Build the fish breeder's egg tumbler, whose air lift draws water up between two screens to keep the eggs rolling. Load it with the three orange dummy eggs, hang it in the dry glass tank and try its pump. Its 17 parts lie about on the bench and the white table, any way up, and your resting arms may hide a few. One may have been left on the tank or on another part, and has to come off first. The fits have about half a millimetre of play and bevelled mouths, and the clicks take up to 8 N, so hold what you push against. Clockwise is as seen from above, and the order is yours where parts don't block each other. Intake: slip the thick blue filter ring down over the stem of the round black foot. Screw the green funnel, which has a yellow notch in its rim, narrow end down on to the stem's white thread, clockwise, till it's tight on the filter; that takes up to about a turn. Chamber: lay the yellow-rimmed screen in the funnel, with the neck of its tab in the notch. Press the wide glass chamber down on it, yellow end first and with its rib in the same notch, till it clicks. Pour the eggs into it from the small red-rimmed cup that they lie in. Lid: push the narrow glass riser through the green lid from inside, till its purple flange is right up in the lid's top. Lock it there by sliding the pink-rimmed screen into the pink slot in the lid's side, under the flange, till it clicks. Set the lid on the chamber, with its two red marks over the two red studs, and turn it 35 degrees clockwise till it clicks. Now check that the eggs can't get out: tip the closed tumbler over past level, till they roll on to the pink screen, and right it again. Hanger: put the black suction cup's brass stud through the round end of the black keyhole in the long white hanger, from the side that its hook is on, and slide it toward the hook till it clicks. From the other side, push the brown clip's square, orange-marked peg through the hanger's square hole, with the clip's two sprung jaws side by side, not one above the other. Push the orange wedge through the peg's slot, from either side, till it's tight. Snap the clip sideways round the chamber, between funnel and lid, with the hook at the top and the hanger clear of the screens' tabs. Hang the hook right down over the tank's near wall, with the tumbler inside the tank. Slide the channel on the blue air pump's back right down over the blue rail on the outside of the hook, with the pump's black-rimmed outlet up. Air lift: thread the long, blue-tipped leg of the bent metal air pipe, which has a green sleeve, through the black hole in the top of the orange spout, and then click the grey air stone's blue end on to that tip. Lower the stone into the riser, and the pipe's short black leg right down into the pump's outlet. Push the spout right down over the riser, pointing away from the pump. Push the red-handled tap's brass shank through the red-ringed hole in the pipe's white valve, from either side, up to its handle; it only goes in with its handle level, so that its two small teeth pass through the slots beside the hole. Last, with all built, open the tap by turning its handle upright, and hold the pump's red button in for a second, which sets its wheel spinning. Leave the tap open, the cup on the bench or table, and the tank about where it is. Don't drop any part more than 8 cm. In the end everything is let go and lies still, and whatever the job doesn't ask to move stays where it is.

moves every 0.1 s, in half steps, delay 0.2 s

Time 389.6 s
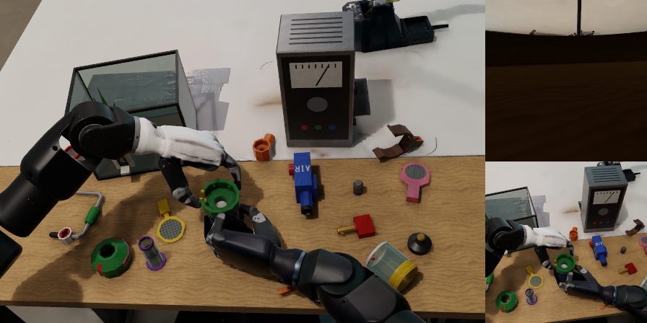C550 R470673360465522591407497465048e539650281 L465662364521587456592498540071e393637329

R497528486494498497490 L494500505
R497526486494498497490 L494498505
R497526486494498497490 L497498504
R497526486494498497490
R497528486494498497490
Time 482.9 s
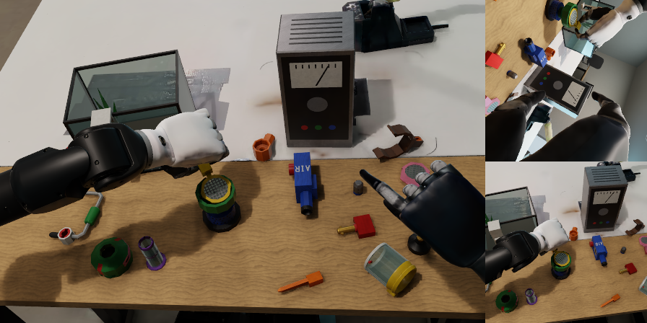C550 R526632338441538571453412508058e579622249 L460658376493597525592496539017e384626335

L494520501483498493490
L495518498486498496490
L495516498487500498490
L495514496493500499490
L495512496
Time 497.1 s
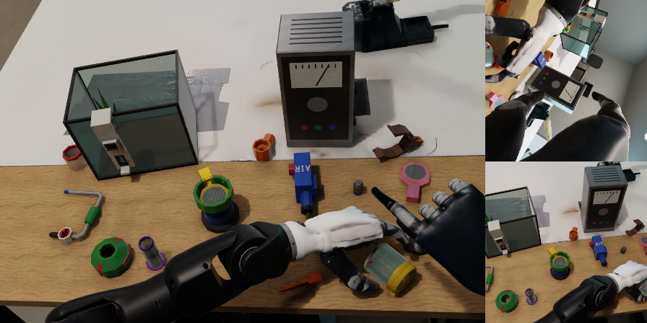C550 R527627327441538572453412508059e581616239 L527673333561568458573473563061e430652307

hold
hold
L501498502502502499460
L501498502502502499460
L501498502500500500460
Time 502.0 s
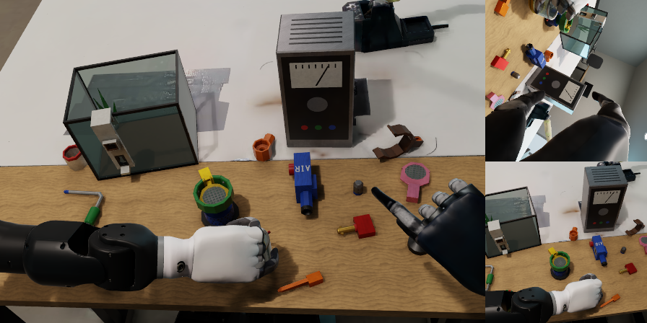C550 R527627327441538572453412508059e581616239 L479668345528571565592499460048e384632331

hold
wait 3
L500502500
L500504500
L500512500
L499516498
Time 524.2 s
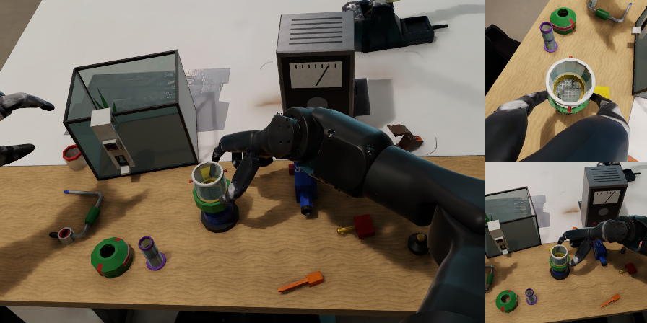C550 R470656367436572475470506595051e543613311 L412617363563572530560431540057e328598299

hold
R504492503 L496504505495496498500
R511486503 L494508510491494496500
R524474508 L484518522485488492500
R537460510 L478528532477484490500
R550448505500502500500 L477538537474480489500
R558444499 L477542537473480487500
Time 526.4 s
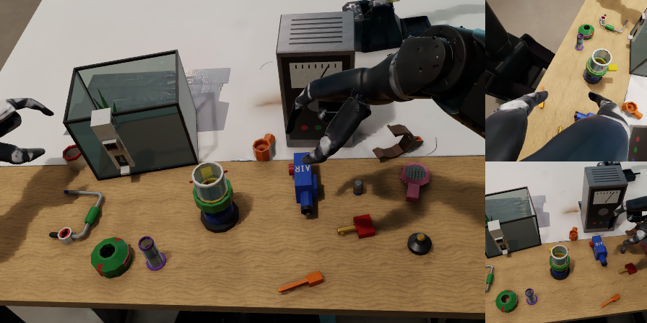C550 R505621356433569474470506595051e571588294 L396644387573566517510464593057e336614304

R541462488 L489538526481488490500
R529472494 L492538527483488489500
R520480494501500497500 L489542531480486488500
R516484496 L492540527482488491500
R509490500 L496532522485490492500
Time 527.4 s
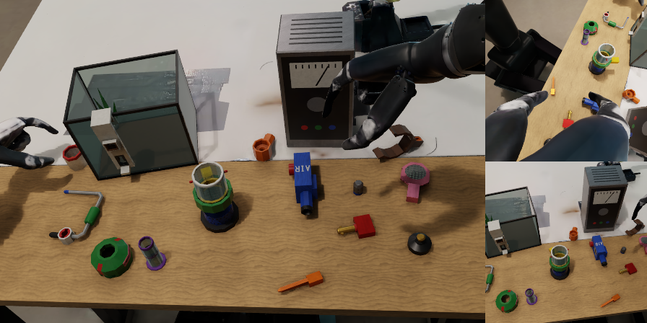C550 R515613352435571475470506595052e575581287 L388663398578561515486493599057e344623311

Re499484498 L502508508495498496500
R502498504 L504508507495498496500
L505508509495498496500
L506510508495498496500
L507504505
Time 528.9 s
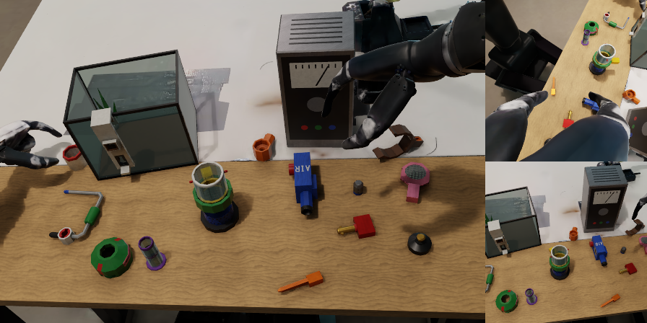C550 R515613352435572475470506595052e575579287 L388666400580559515482499598057e348625313

hold
L502504499
L506508499
L512516501
L513522502501498502500
L510518502
L507516501
L505514502
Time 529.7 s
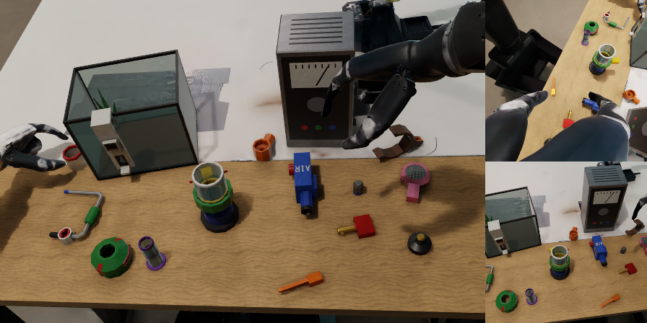C550 R515613352435572475470506595052e575579287 L391669400580558514483500598057e349627314

L505516502
L507516501499498503500
L505514502
L505512502
L502506504
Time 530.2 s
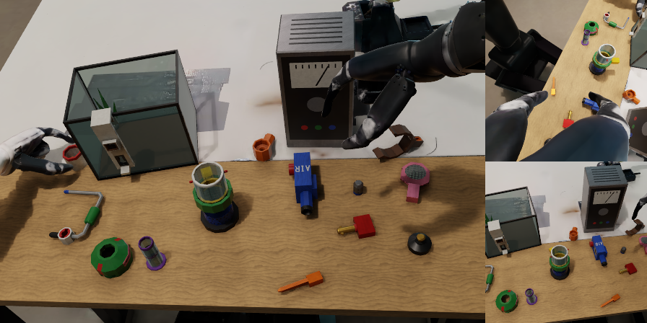C550 R515613352435572475470506595052e575579287 L393672400580558514482500598057e351628314

hold
L496500502502498504460
L496500502502498504460
L496502500501500502470
L497502499501500502470
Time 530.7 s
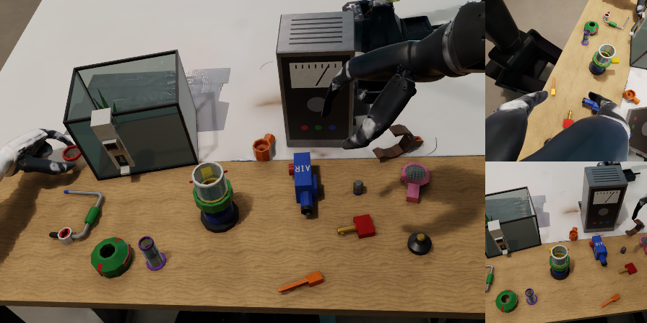C550 R515613352435572475470506595052e575579287 L393673401579559515481500598035e352629315

L499500498501500502470
hold
hold
hold
hold
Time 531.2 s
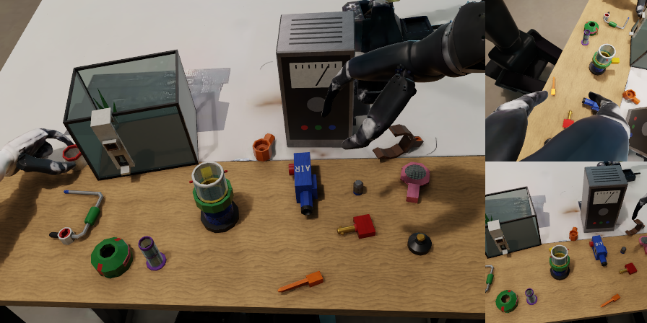C550 R515613352435572475470506595052e575579287 L394673401579559515482499598035e352630314

Le512526489
Le526550482
L505504497499498494490e541562479
L504510495e548564479
L502510495495498496490e557564484
L500514491494498497490e567562485
L497516490492498497490e578562489
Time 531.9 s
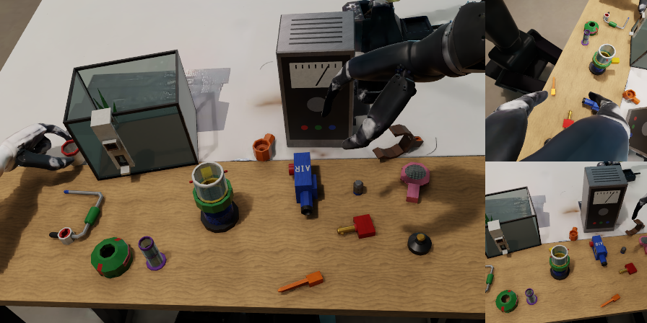C550 R515613352435572475470506595052e575579287 L394671402578560517482496598035e358638312

L491516491494498501490e587560493
L489514492
L488516490494496501490
L484518490493496504490e554536496
L484516490493498504490e554534496
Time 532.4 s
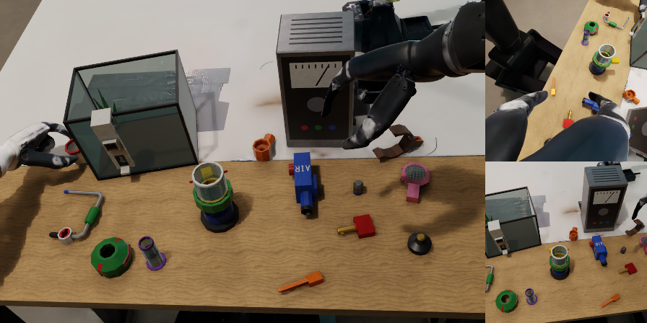C550 R515613352435572475470506595052e575579287 L395671402580558516482496598035e366644311

L489516492493496499490
L488518490493496499490
L483520489492496502490
L486514491494496501490
L491510496
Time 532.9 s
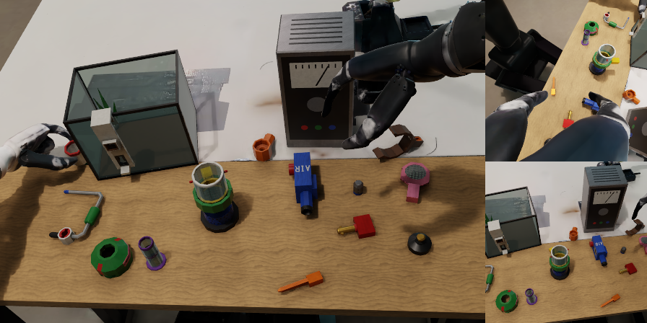C550 R515613352435572475470506595052e575579287 L395671402579559516482497598035e370647311

L492508497
L495504498
L495502498
hold
hold
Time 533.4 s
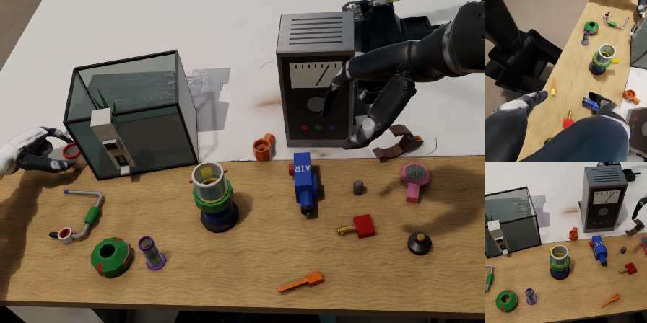C550 R515613352435572475470506595052e575579287 L394672401579559516481499598035e371648310

hold
hold
L500492500
L500486500
L500468496503502501490
L500454491
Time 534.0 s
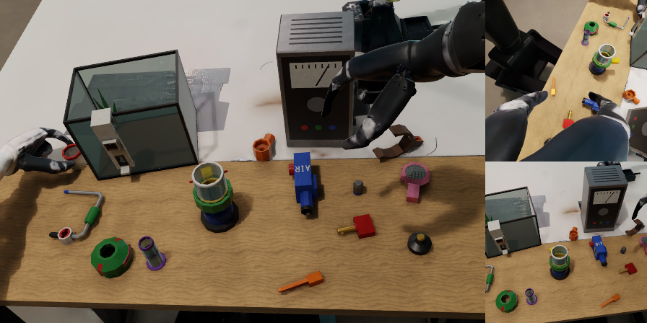C550 R515613352435572475470506595052e575579287 L394672401579559515481500598035e371648309

L501450472505506497490
L504452455508510494490
L506466438510512493490
L507474431510512493490
L508482437508512494490
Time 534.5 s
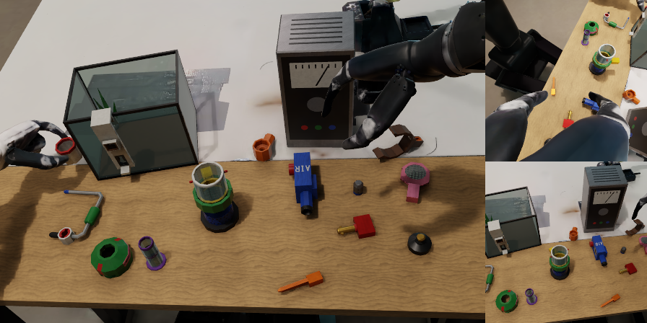C550 R515613352435572475470506595052e575579287 L396661393582556513488495599035e368650304

L510480441510514493490
L514474436511516492490e496520454
L512476442510514493490e498518458
L516474444511516492490
L518468441516518492490
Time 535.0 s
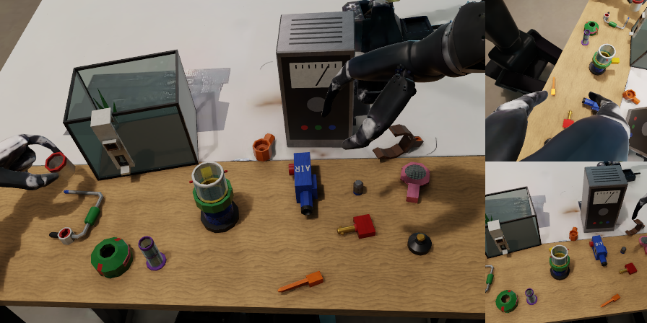C550 R515613352435572475470506595052e575579287 L398655378587549507499487599035e365654293

L513474452512514493490
L514474450512516493490
L519462445517520493490
L519458447520522494490
L520460451520522494490
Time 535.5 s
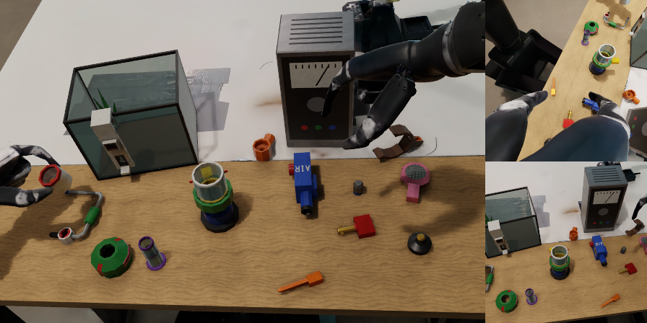C550 R515613352435572475470506595052e575579287 L402648367590544500512476596035e364656287

L518464466520522496490
L517466477519520497490
L511474492512514498490
L508482498509508500490
L505488502506504499490
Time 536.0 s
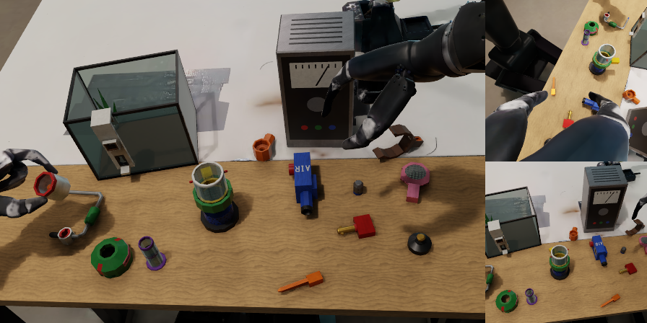C550 R515613352435572475470506595052e575579287 L406641357591541491527461588035e363657284

L503490501
L501492502
L503492501
L503494501
L501494502
L501494502
hold
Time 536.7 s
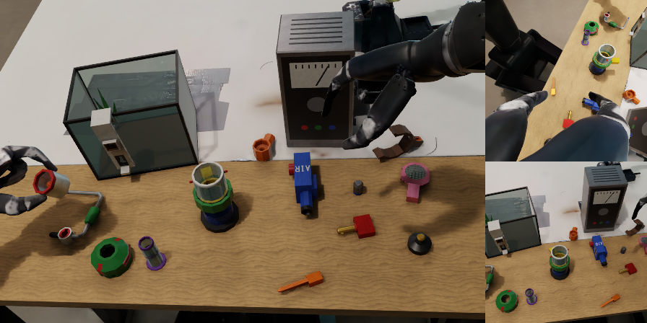C550 R515613352435572475470506595052e575579287 L407639357591541490529458586035e363656285

hold
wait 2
L508492494496500502490
L516486487495500503490
L536474479490502507490
L552470475483502511490
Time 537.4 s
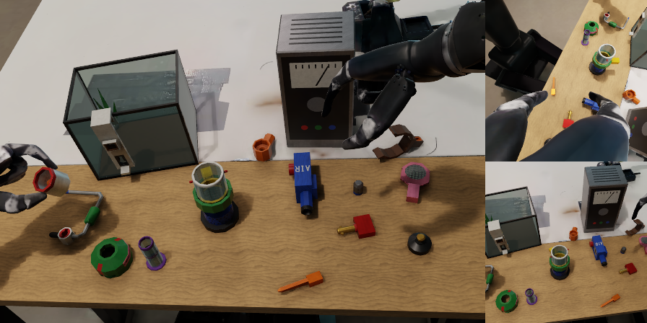C550 R515613352435572475470506595052e575579287 L408637357591541489529459587035e362656286

L543474482490502507490
L548480493491504509490
L561488500484502513490e501482549
L564484498488504511490e503480553
L564492509490502512490
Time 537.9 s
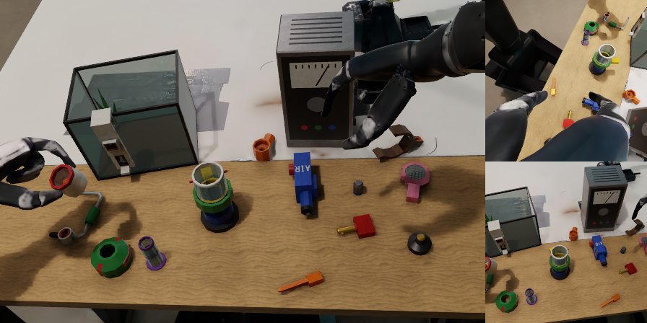C550 R515613352435572475470506595052e575579287 L419633353588545482532474591035e363655291

L566504522489502513490
L562502519492504511490
L565504525494502505490
L568512534492500502490
L560516532491502505490
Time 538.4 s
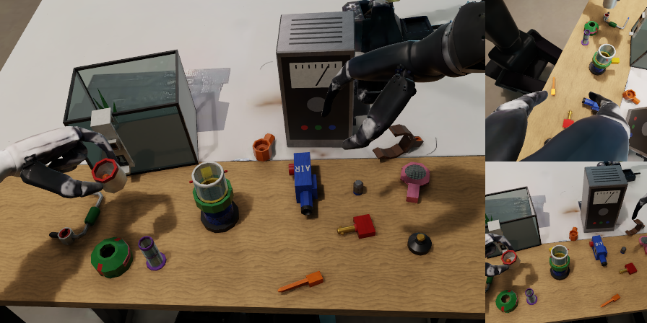C550 R515613352435572475470506595052e575579287 L434634357581554476536487593035e374653304

L555522532492502506490
L553528540494500505490
L550530539494500505490
L542528537497500506490
L533522532
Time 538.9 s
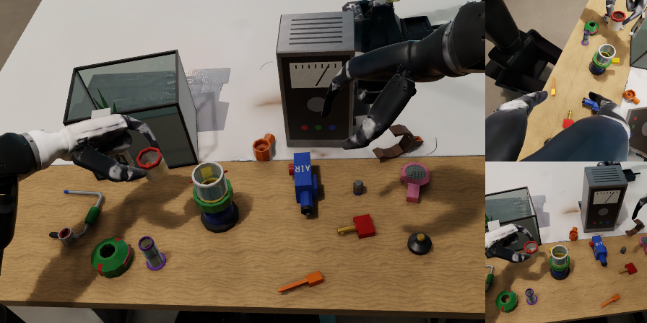C550 R515613352435572475470506595052e575579287 L447640366578556471537497593035e386653312

L525518525499498503490
L520516521497498504490
L517514516
L514510513
L511508512
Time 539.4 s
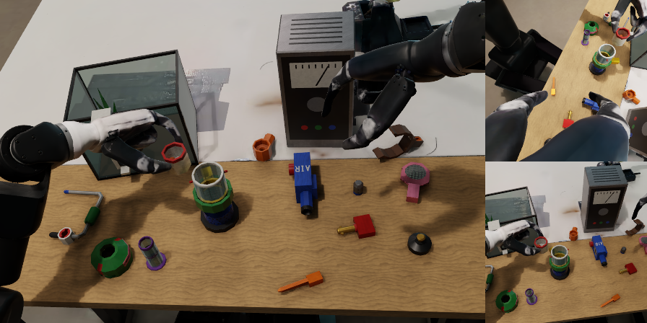C550 R515613352435572475470506595052e575579287 L452645372576558471537499593035e392651315

L511508512499500503490
L511508512
L511508512
L507508510
L505504504
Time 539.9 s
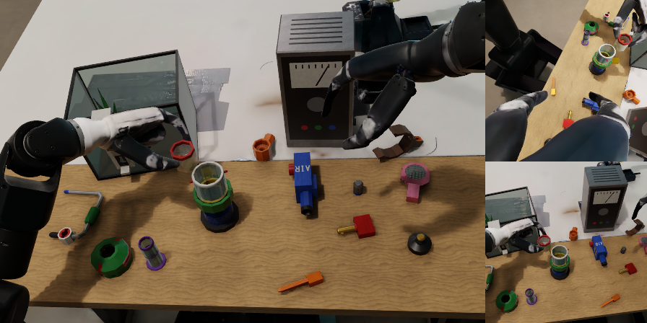C550 R515613352435572475470506595052e575579287 L455647374575559470537500593035e393650316

L504500503
hold
hold
hold
hold
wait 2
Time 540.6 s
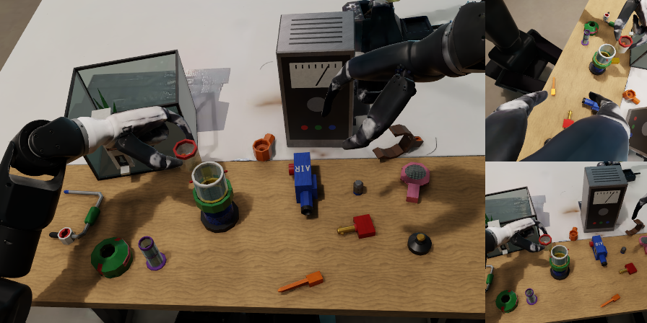C550 R515613352435572475470506595052e575579287 L455647375575559470537500593035e394650316

hold
L500500500505498504490
L500498500509498509490
L503494496518500513490
L503494496525502518490
L503492494530502523490
L501494493531500524490e509508491
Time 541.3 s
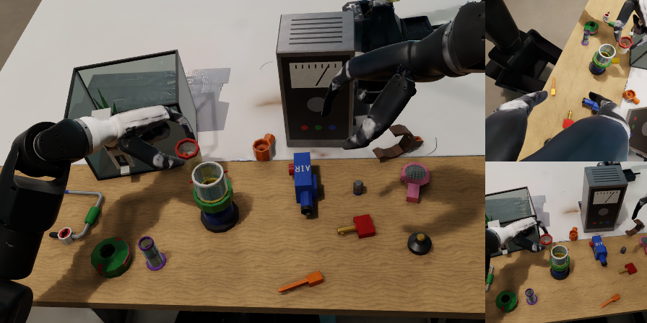C550 R515613352435572475470506595052e575579287 L456647375570568478536493593035e395650316

L501494493530500523490e516512487
L507494487527502522490
L506498486527504522490
L507498487528504524490
L504498491529502525490e518514484
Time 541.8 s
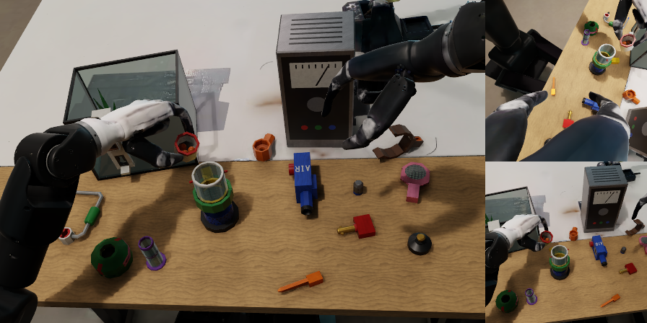C550 R515613352435572475470506595052e575579287 L456645375555584499538476589035e396651315

L503496492529502525490e523518479
L508500485526502520490
L510504484527502522490
L509506482528502524490
L510504481528502524490
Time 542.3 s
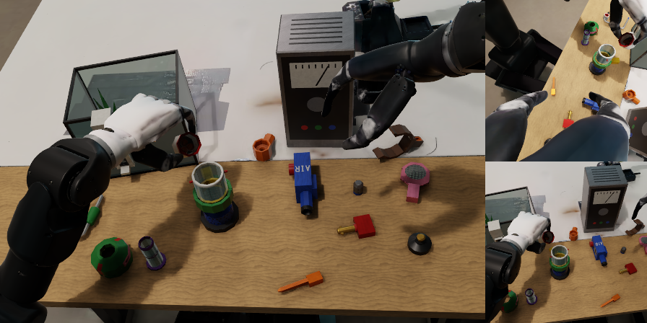C550 R515613352435572475470506595052e575579287 L457644374533591525546461579035e399654312

L510504481527502522490e513518473
L511506483527502522490e514520470
L512508480526502523490
L510508481526502523490
L510506484525502521490
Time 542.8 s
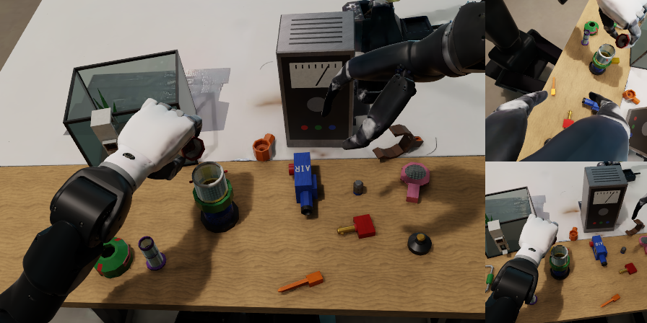C550 R515613352435572475470506595052e575579287 L459643372516586548555452569035e400656309

L508510485522502520490
L507510487521502518490
L504512491518500518490
L503514492518500518490
L502512490518500518490
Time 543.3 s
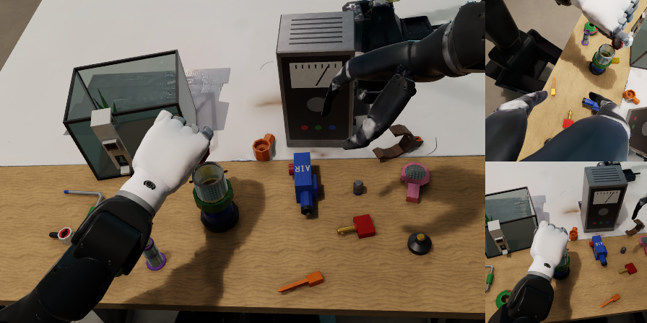C550 R515613352435572475470506595052e575579287 L461643369502575566564448557035e399658305

L502512490519500519490
L503512492519500519490
L501512493519500519490
L499512494518500518490
L499512494518500518490
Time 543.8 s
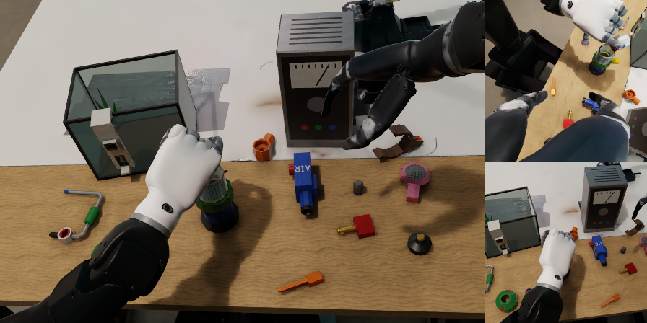C550 R515613352435572475470506595052e575579287 L462644368491558581573448545035e398660303

L499510494521500518490
L499510494521500518490
L499512494518500518490
L499512494518498518490
L499510494521498518490
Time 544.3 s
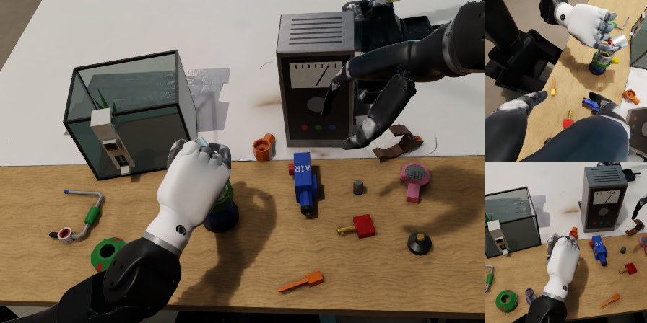C550 R515613352435572475470506595052e575579287 L463644367484539590580452536035e397660302

L499510494517500516490
L497510495511500512490e484492513
L495508498506500508490e485490515
L495502503505498504490
L493498504
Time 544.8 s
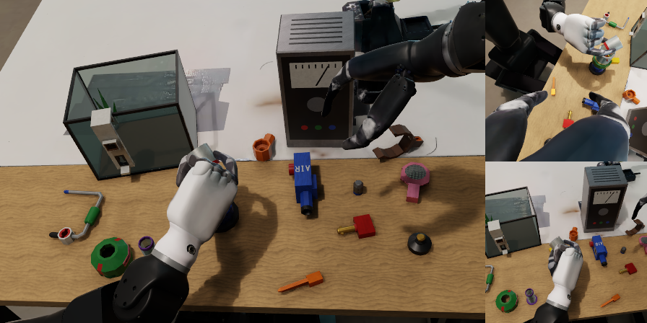C550 R515613352435572475470506595052e575579287 L464646365481525595586458529035e395660302

L495500503
L495500503
L496500502
hold
hold
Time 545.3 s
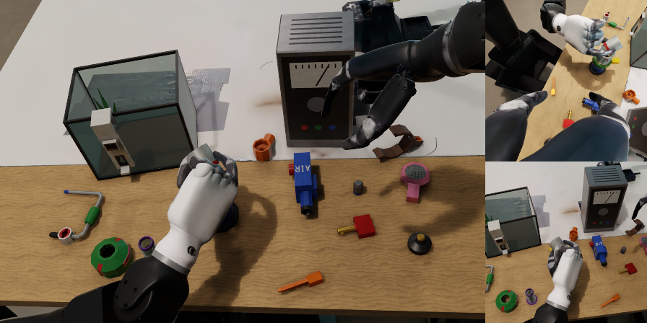C550 R515613352435572475470506595053e575579287 L464646365480524595586458529035e395659303

hold
hold
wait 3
L497494499499500498490
L497490499497500499490
L498486501490502494490
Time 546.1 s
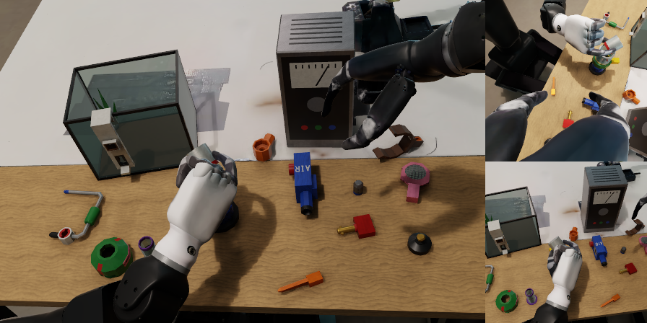C550 R515613352435572475470506595053e575579287 L463646365479524595586458530035e395659304

L496482505483502489490
L494484505476500481490e501490520
L495488507472500476490e502490517
L496488509472500476490
L495488507472500476490
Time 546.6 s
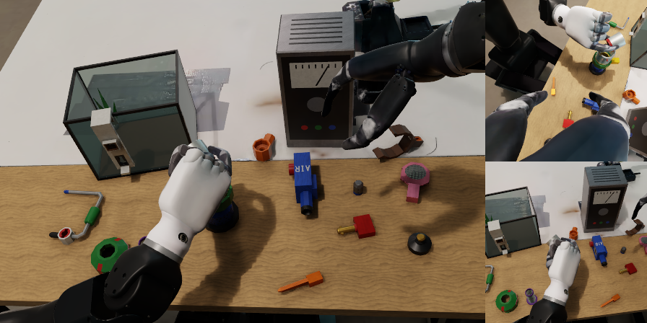C550 R515613352435572475470506595053e575579287 L463644366483543589580454538035e395658306

L497492506471500475490
L498490505471502475490
L497490506471502475490
L495488507471500475490
L494490505471500475490
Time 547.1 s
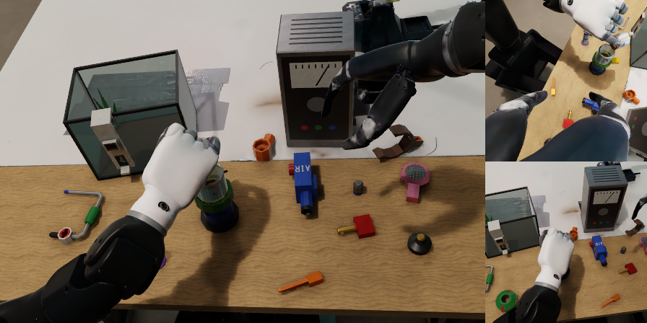C550 R515613352435572475470506595053e575579287 L461643368495568574570450551035e396657308

L493490504473500474490
L477498499474496473490e501510484
L462504493476494472490e491518471
L444518484476492472490
L430530483478490475490
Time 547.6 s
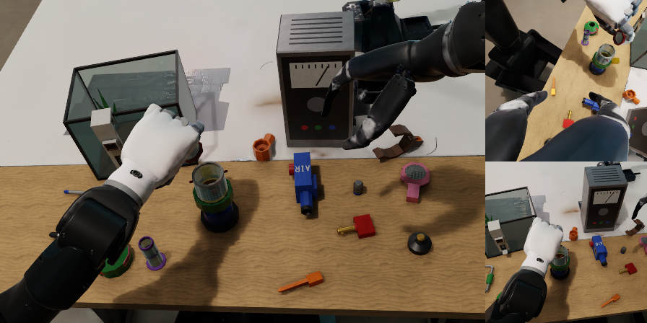C550 R515613352435572475470506595053e575579287 L458641369509581557558449563035e397656308

L444524489485492485490
L444526493485492485490e477518456
L438526494482492478490e476520450
L448522496486492482490
L447524498486492482490
